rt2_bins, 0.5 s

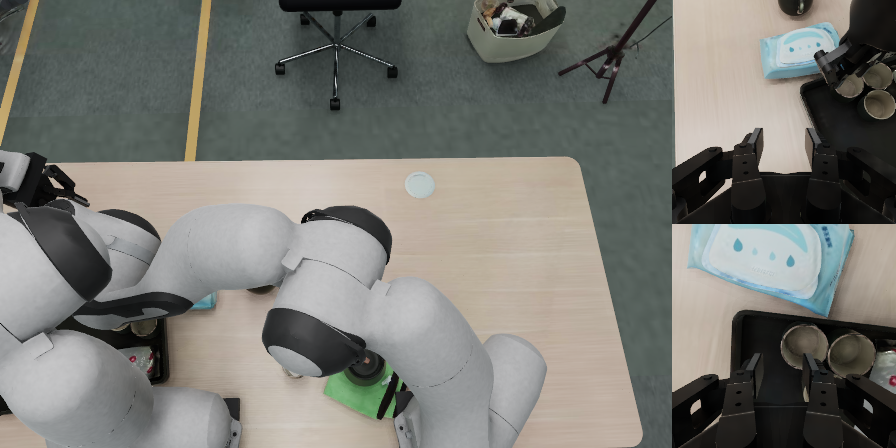R 298 381 115, 2 0 -100, -96 -27 -2, 35. L 410 473 208, -4 -47 -88, -98 19 -6, 38. Camera -29 -23 1151, 39 -3 -92, -4 -100 1

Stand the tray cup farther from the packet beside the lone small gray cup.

0 130 128 101 129 126 128 151 127 127 128 128 128 129 140
